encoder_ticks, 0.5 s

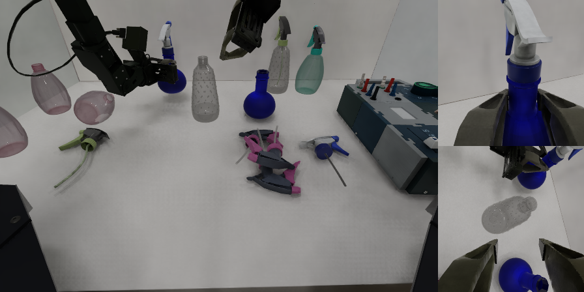R joints 39 1 36 3 6 -51, 362 -21 203, 56 46 -69, 83 -22 52, 44. L joints -11 46 23 7 -68 -5, 547 145 112, 93 -36 -7, -36 -93 1, 28. Camera -116 -8 310, 80 1 -60, 1 -100 -1
2497,2058,2453,2082,2111,1466,44,1918,2576,2314,2132,1277,1989,28

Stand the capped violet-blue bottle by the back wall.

2483,2134,2559,2016,1779,1726,68,1880,2654,2120,2045,1389,2020,0
